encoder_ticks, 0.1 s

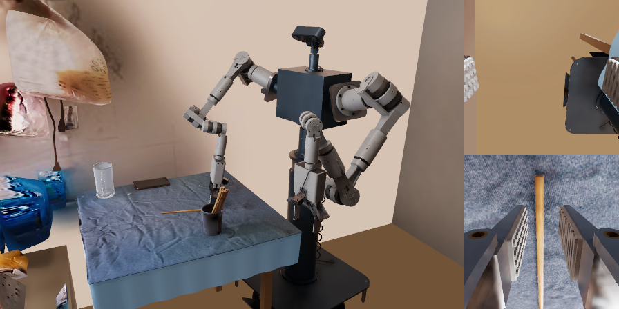R joints -42 94 49 -84 31 104 -90, 406 -89 39, 14 -6 -99, 42 91 0, 24. L joints 43 93 -98 -108 -23 149 -29, 377 425 166, 0 -1 -100, 0 -100 1, 81. Camera 1167 1184 794, -53 -78 -34, -83 56 0
1571,3116,2607,1092,2403,3230,1020,24,2537,3104,928,817,1791,3744,1713,81

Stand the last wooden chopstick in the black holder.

1574,3118,2603,1096,2401,3233,1018,25,2537,3104,928,817,1791,3744,1713,81
